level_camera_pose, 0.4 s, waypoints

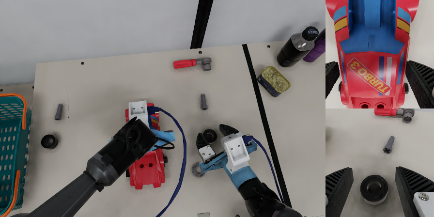R 143 670 158, -32 49 81, 93 0 37, 60. L -60 659 130, -4 98 17, 99 2 12, 93. Camera 723, -1 94 33, 100 1 0
R536668289468549581593500537060 L485665282496598517599502512093

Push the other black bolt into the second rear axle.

L485667283496599515599502511054
